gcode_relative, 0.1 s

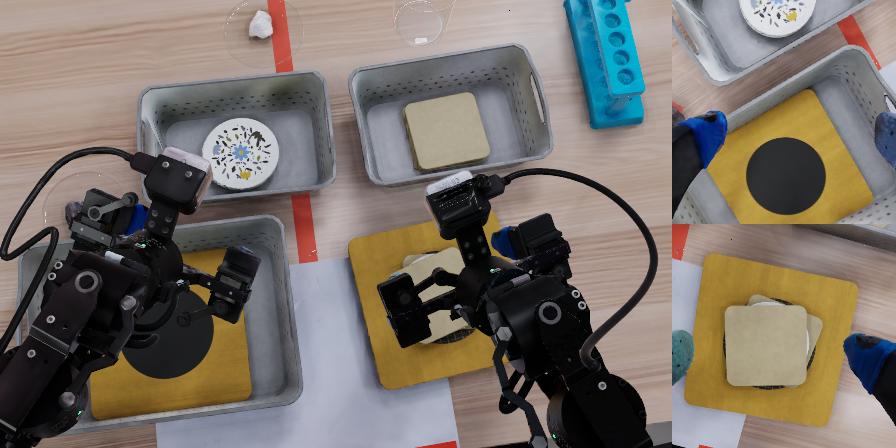R 249 -131 105, 49 13 -86, 27 -96 1, 93. L 306 102 111, 45 -27 -85, -52 -85 0, 94. Camera 51 5 903, 30 -4 -95, -14 -99 0

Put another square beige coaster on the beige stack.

T1 G91 G1 X-1.6 Y-1.5 Z-13.7 A-0.1 B-0.1 C0.1 S94.2
T2 G91 G1 X0.0 Y0.0 Z0.0 A0.0 B0.0 C0.0 S94.2
